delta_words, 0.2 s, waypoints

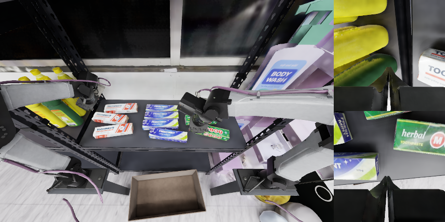R 124 483 273, 1 91 41, 99 6 -15, 0. L -470 476 419, -52 74 43, 78 61 -10, 0. Camera 568, -1 77 63, 100 2 0

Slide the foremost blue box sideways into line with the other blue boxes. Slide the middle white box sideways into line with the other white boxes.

R left 7 down 51 tipnear 4 tipright 5 L right 2 down 48 near 1 tipnear 5 ccw 3 tipright 1
